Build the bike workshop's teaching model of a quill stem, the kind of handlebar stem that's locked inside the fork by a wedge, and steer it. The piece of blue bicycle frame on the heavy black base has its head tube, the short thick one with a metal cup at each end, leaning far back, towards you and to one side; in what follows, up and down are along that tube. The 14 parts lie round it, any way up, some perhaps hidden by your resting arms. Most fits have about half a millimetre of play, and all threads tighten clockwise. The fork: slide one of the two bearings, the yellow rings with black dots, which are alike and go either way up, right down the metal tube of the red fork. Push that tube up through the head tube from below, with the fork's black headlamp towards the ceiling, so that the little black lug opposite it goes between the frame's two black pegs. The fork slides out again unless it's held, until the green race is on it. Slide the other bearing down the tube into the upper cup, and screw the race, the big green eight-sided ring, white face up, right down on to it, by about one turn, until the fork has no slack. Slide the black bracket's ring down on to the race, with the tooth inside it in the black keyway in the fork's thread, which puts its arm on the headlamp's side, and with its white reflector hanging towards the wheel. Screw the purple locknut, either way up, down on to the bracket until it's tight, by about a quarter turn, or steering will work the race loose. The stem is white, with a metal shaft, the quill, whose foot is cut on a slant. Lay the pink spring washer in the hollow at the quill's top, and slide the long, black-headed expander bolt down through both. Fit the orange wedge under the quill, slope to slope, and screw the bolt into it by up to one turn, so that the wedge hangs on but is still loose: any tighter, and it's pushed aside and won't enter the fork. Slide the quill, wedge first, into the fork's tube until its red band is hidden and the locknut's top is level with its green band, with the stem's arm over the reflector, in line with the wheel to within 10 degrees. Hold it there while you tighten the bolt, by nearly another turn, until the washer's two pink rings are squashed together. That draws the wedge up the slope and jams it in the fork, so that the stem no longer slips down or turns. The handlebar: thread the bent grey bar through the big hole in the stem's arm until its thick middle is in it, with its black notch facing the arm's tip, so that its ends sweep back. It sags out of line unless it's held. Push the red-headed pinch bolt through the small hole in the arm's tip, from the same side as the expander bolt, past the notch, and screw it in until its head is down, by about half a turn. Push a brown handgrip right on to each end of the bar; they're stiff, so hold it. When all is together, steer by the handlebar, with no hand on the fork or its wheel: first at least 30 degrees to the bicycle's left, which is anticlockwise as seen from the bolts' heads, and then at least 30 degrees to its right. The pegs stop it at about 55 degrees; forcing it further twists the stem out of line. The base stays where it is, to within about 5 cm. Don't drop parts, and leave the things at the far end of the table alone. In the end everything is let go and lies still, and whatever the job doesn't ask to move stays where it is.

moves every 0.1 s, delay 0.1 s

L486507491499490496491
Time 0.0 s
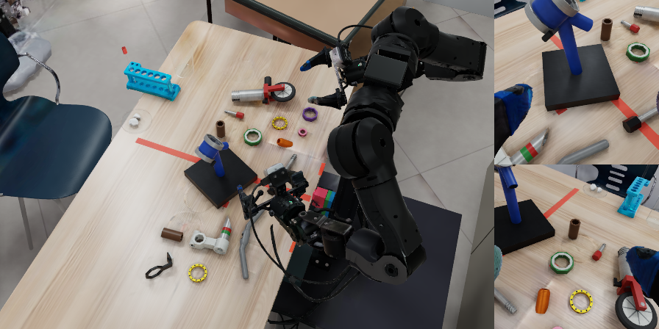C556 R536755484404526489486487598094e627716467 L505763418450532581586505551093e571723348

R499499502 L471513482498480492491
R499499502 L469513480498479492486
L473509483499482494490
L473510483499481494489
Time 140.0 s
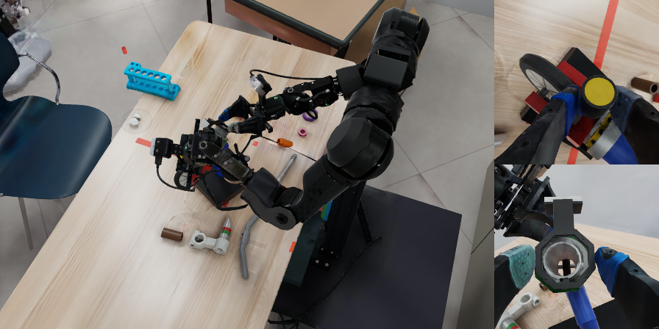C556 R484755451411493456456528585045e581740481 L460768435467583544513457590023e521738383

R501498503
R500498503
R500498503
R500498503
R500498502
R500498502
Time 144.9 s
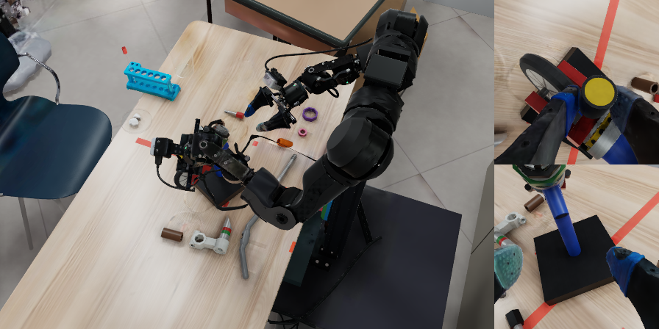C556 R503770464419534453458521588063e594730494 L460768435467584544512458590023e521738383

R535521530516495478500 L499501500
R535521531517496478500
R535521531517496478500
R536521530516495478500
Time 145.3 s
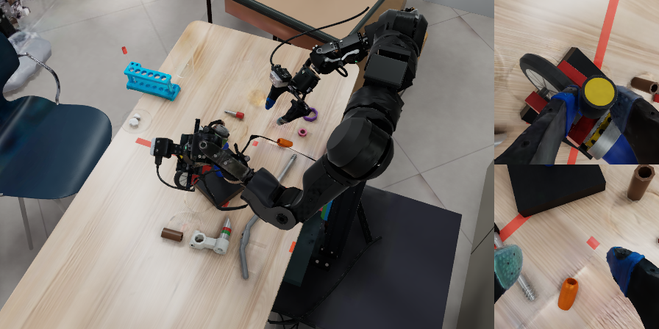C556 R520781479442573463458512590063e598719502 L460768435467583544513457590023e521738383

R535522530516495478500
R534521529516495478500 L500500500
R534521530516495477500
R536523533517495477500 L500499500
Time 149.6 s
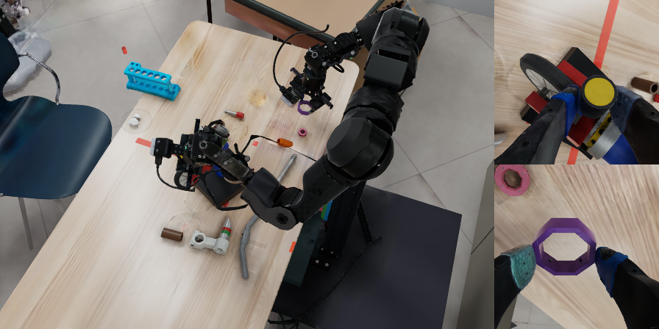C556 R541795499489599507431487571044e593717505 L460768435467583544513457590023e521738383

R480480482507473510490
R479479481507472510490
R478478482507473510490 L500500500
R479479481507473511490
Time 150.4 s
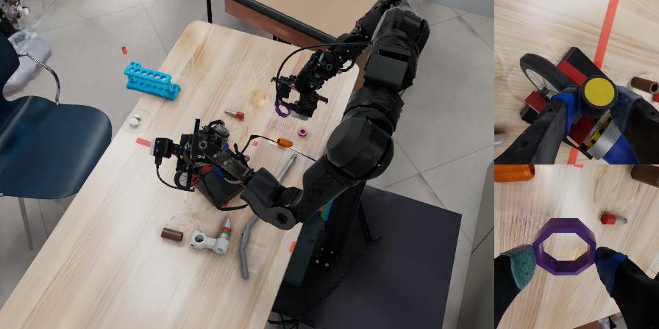C556 R524780485455589505411455502044e591715507 L460768435467584544513457590023e521738383

R480479483508473510490
R480479484508473510490e488490507 L501498501
R479479483508474511490e487490507 L501498501
R479479484509474511490
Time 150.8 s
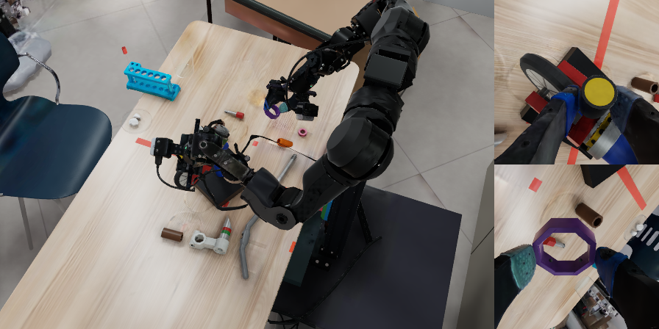C556 R513771476440580492429443459044e587712509 L460768435467584544512458590023e521738383

R479479483508474510490 L501499501
R479479483507474511490
R478479483507473511490 L500500501
R479481485508474510490 L500500500
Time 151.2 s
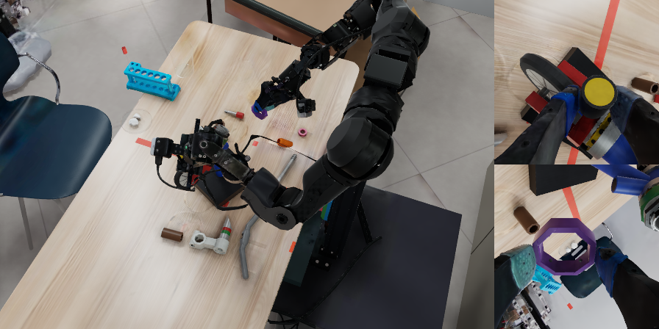C556 R505762468435572475461440430044e582710510 L460768435467584544512458590023e521738383

R477480485508475511490e485503499
R478481484508475511490e484505498 L499501500
R477479484508475511490
R476478486508475512490
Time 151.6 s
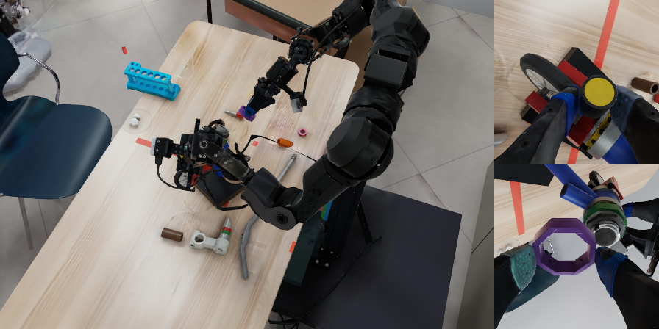C556 R496754460438565457500445416044e574711510 L460768435467584544512458590023e521738383

R477491486506482509490
R479506486504490504490
R488507491502496501490
R496502499
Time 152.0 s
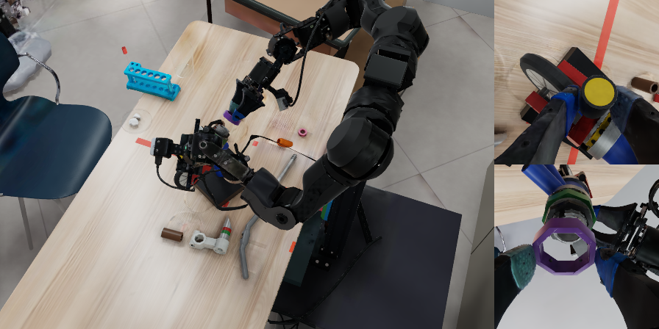C556 R489753453441562449521451416044e567712508 L460768435467584544513457590023e521738383

R499500503
R499501503 L500500500
R499501503
R500501503 L501499500
hold
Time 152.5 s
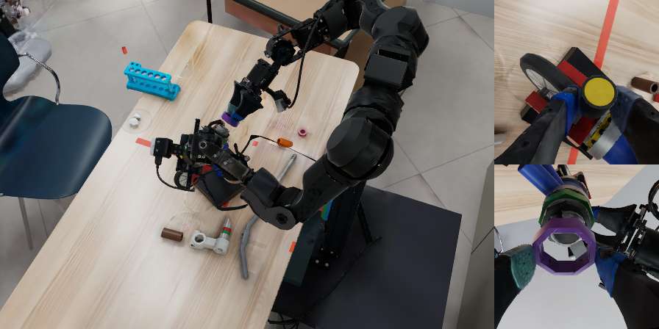C556 R488753454441563449521451415044e565713507 L460768435467584544513457590023e521738383

L501499501
hold
hold
R497501498499499500490
R495502496
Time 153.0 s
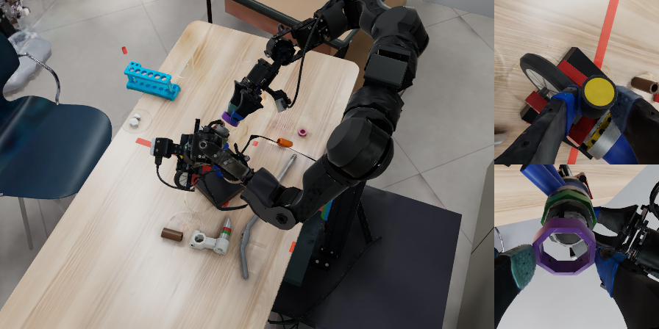C556 R488753454441563449521451415044e565713507 L460768435467584544512458590023e521738383

R495502496
R496503494
R495504495 L500499500
R496504495 L500500500
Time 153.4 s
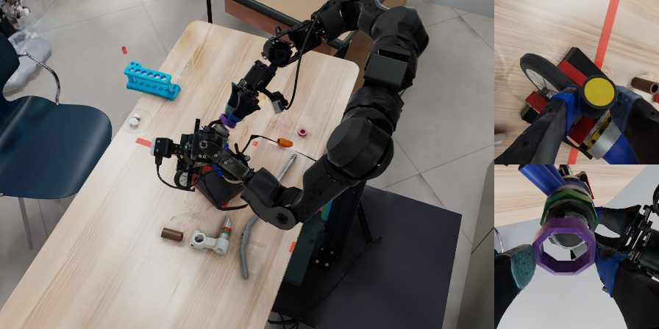C556 R486754453441563449521451415044e564713507 L460768435467584544512458590023e521738383

R498503497 L500500500
R499502498 L499501500
L499501499
hold
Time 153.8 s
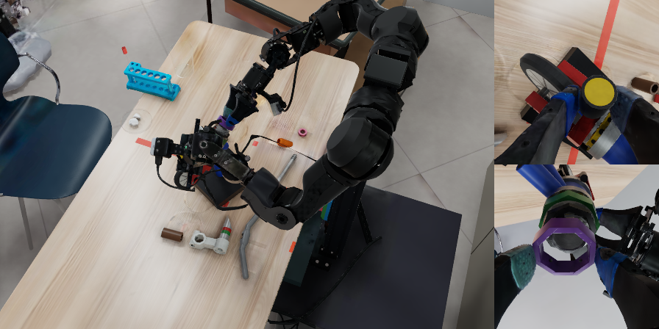C556 R486755453441563449521451415044e563714506 L460768435467584544512458590022e521738383

hold
hold
L499502499
L499501499
hold
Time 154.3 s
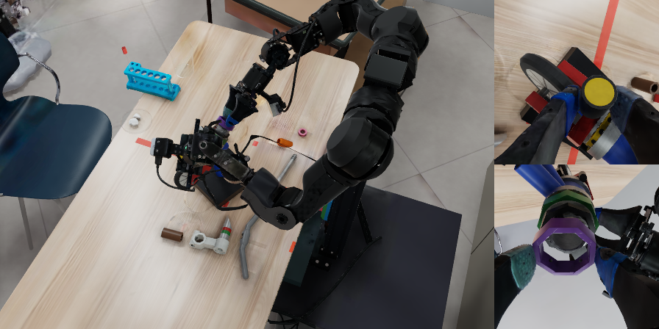C556 R486755452441563449521451415044e563714506 L460769435467583544513457590022e521738383

hold
R501500499
R502500499 L500500500
R502500499
L501499500
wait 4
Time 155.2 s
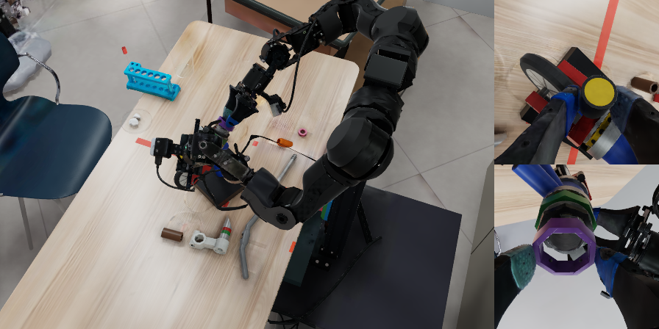C556 R486755452441562449522451416044e563714506 L460769435467584544512457590022e521738383

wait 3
L500500500
R500501501 L499500500
R499502501 L499501499
R499502500
R499501499 L499501499
R498502500 L499502499
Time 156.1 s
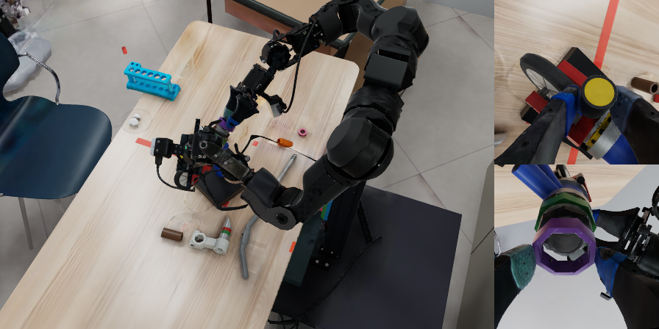C556 R486755452441562449522451416044e563714506 L460768435467583544512457590022e521738383

R498502499 L499502499
R498502498 L499501499
R498502498
R497502498
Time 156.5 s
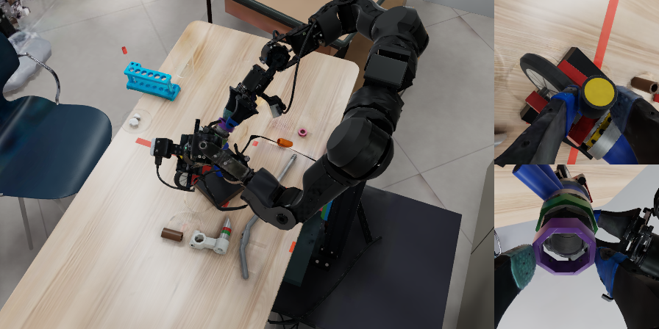C556 R485756452441562449521451415044e562714506 L460769435467583544513457590022e521738383

R497503498 L500500500
R497503497
R500500500
hold
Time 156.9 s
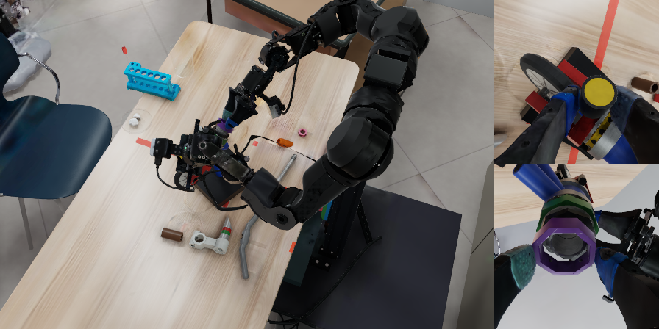C556 R485756452441562448522451416044e562714505 L460769435467583544513457590022e521738383

R500500500 L501499501
R501499501
hold
hold
L501499501
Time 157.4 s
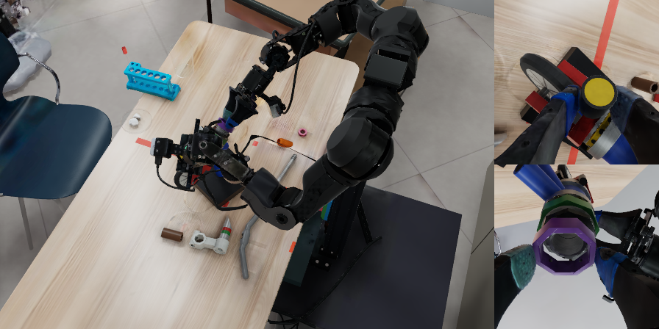C556 R485756452441562449522451416044e562714506 L460768435467584544513457590022e521738383

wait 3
R500499500
hold
R500499499 L500500500
hold
hold
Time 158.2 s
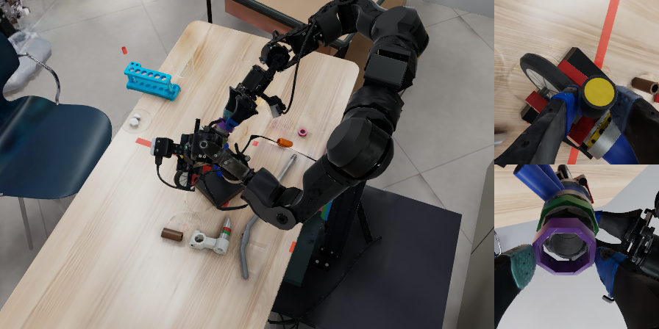C556 R486756452441562449522451416044e562714506 L460768435467584544512458590022e521738383

R499499499 L499501500
R499499499
R499500499
R498501499
R498502498
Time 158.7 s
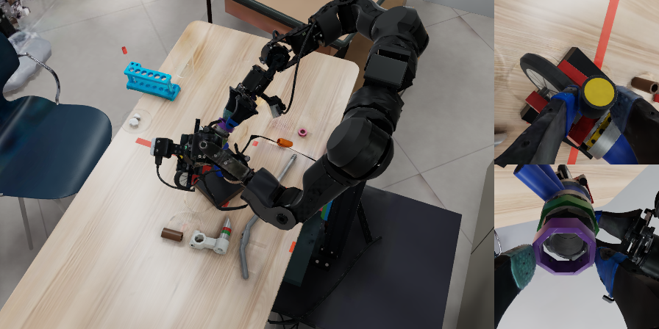C556 R486756451441562449522451416044e562714505 L460768435467584544513457590022e521738383

R498502498
R498502499 L500500500
R497503498
R497503498 L501499500
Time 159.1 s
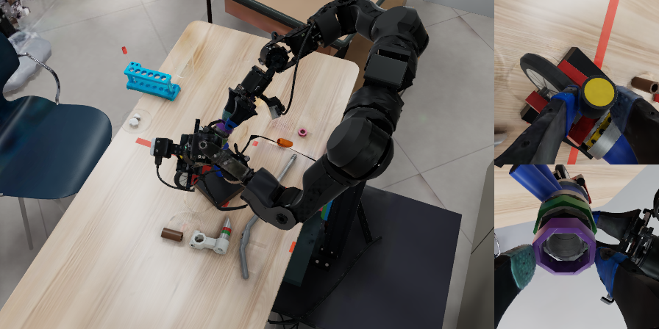C556 R485756451441562449521451416044e561715505 L460769435467584544513457590022e521738383

R497503498
R497503498
R497504498
R497504498
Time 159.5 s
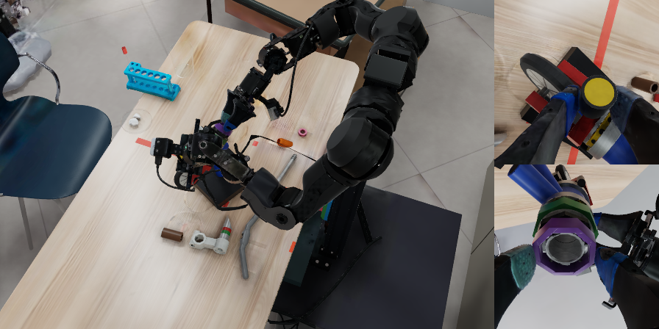C556 R484757450441563449521451416044e561715504 L460769435467584544512458590022e521738383

R500500500
R500500500
R500500501 L500500501
hold
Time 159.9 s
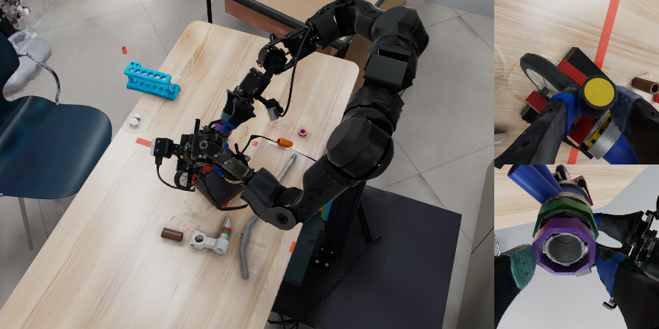C556 R484757450441563448522451416044e561716504 L460768435467584544512458590022e521738383

R499501500493507494490
R499501499487515488490 L500500500
R499501499480523482490 L499501500
R498502499476528479490
R498502499474529478490
